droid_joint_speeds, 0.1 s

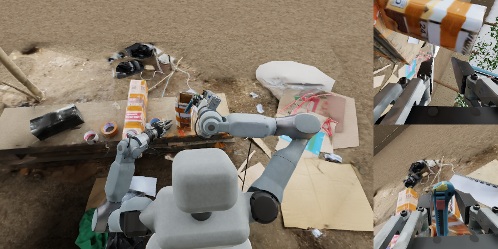R joints -134 -51 118 121 139 25 77, 573 -57 379, 89 7 -46, -18 -86 -48, 33. L joints 53 -53 -29 -124 -155 5 -57, 509 96 250, 66 -67 -34, 42 -6 91, 25. Camera -139 46 1186, 56 -3 -83, -8 -100 -2

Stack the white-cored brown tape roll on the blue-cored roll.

[0.51, -0.23, -0.46, -0.13, -0.05, -0.19, -0.13, 1.00, -0.17, 0.22, -0.03, 0.15, -0.13, 0.26, -0.22, 0.69]
